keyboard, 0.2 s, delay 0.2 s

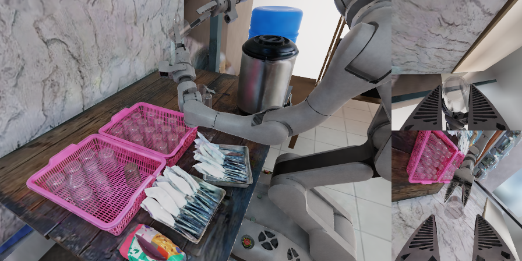R -3 173 1057, -73 27 -62, 33 -65 -68, 101. L -85 220 976, -18 -51 84, 4 -86 -51, 68. Camera 681, 0 60 80, 100 0 0

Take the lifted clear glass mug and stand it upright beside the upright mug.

R> d1 f2 s1 L> x6
